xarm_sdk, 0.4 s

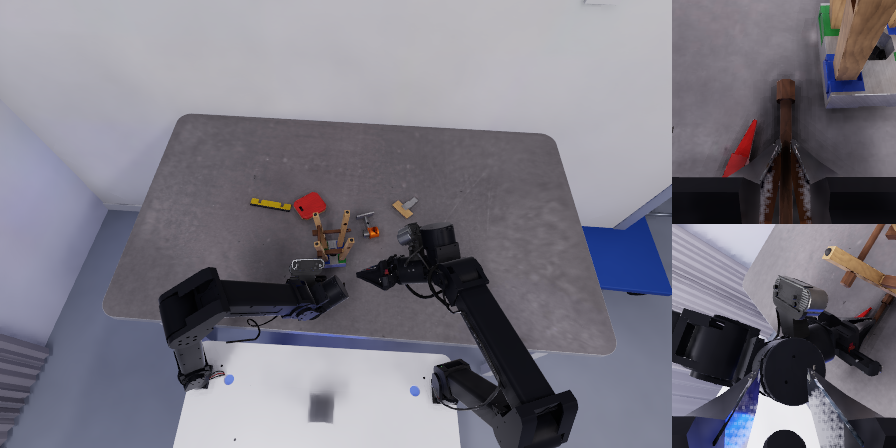R 203 -88 225, 7 89 -45, 54 -41 -74, 30. L 265 43 16, 67 6 -74, 11 -99 2, 7. Camera -108 -41 973, 50 3 -86, 5 -100 0
right.set_servo_cartesian([203.4, -87.9, 224.9, -121.4, -30.5, 12.6])
right.set_gripper_position(291)
left.set_servo_cartesian([265.3, 42.7, 16.5, 178.8, -42.1, 7.3])
left.set_gripper_position(66)

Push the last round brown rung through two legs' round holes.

right.set_servo_cartesian([211.2, -79.4, 186.5, -127.4, -29.8, 12.1])
right.set_gripper_position(275)
left.set_servo_cartesian([258.8, 68.9, 51.6, 180.3, -37.4, -3.3])
left.set_gripper_position(0)
